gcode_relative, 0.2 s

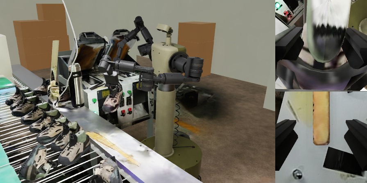R 302 -551 206, 33 20 -92, 53 -85 0, 55. L 446 35 295, -25 -52 -82, -83 54 -9, 45. Camera 863 1675 897, -32 -88 -34, -94 34 0

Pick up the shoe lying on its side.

T1 G91 G1 X0.0 Y0.0 Z0.0 A0.0 B0.0 C0.0 S55.6
T2 G91 G1 X-26.0 Y-21.2 Z1.6 A-1.8 B0.8 C-4.0 S1.4
